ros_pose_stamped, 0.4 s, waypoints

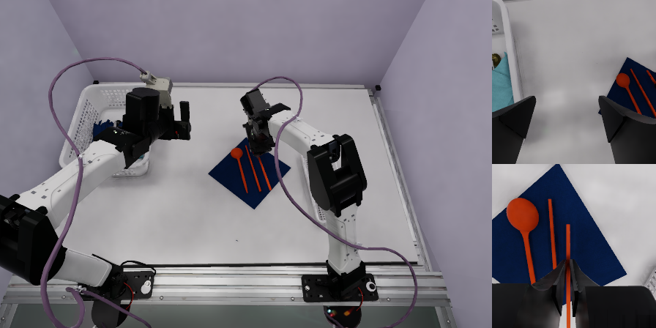R 413 -93 53, 38 10 -92, 25 -97 -1, 4. L 408 154 205, 84 -18 -51, -16 -98 7, 86. Camera -135 -37 869, 52 -2 -85, -1 -100 1
right_pose: {position: {x: 0.4133, y: -0.0930, z: 0.0534}, orientation: {x: -0.972, y: -0.122, z: -0.199, w: 0.028}}
right_gripper: {position: 0.0037}
left_pose: {position: {x: 0.4085, y: 0.1545, z: 0.2047}, orientation: {x: 0.868, y: -0.053, z: 0.488, w: 0.071}}
left_gripper: {position: 0.0861}

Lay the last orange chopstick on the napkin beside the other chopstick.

right_pose: {position: {x: 0.4306, y: -0.0859, z: 0.0520}, orientation: {x: -0.966, y: -0.118, z: -0.230, w: 0.027}}
right_gripper: {position: 0.0000}
left_pose: {position: {x: 0.4086, y: 0.1543, z: 0.2046}, orientation: {x: 0.868, y: -0.053, z: 0.488, w: 0.071}}
left_gripper: {position: 0.0862}
